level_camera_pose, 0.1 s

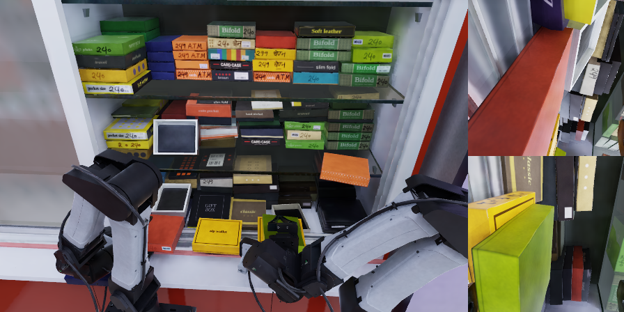R 115 548 555, 3 22 97, -3 -97 22, 98. L -233 587 596, 44 29 85, 2 -95 31, 98. Camera 664, 0 49 87, 100 0 0
R529637389503522597497403522098 L442647399544529585502405531098

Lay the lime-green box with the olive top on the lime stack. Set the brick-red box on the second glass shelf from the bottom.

R528638390502524597500403524098 L441646400544526586503404527098
